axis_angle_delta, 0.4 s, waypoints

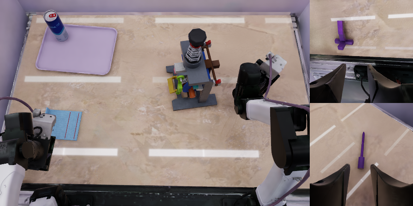R 452 -376 53, 66 -68 -32, -72 -70 -1, 36. L 124 363 98, 21 18 -96, -10 -97 -21, 36. Camera 1 -10 907, 37 3 -93, 2 -100 -2

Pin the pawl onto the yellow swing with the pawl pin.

right position: 0.0 0.0 0.0; rotation: -0.19 -0.92 -0.35 0.1; gripper: 3.6
left position: -1.2 5.0 -0.3; rotation: -1.00 0.05 0.03 12.3; gripper: 3.6
